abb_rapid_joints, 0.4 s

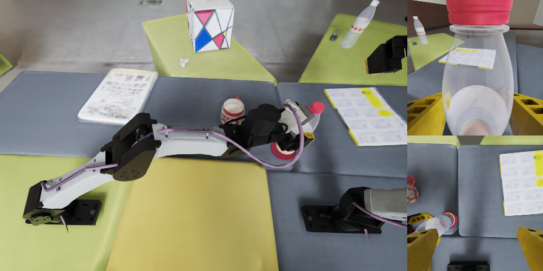R joints -12 78 98 -84 -6 -11, 277 -444 318, 45 1 -89, 1 -100 0, 94. L joints -71 157 129 21 0 0, 239 -305 147, 32 -94 -12, -95 -33 0, 65. Camera -79 -18 573, 54 2 -84, 3 -100 -1
T_ROB_R: MoveAbsJ [-12.2,78.2,98.1,-83.8,-5.8,-11.4], vmax, fine, tool0;
T_ROB_R: g_MoveTo 94.4;
T_ROB_L: MoveAbsJ [-71.4,156.8,129.0,20.9,-0.3,0.1], vmax, fine, tool0;
T_ROB_L: g_MoveTo 64.8;

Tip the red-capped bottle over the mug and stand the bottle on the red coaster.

T_ROB_L: MoveAbsJ [-71.6,157.0,127.5,22.1,-1.0,-0.1], vmax, fine, tool0;
T_ROB_L: g_MoveTo 23.9;
